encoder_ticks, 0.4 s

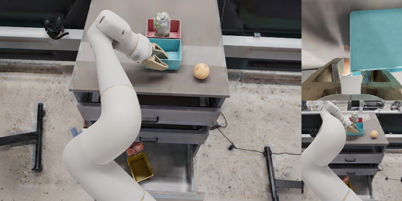R joints 52 57 -49 52 -10 96 -71, 742 -65 903, 4 -77 -64, 100 -2 8, 28. Camera 144 -20 1627, 51 1 -86, 2 -100 0
2641,2697,1487,2637,1933,3143,1235,28

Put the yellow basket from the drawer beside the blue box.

2640,2724,1429,2601,1982,3158,1200,34
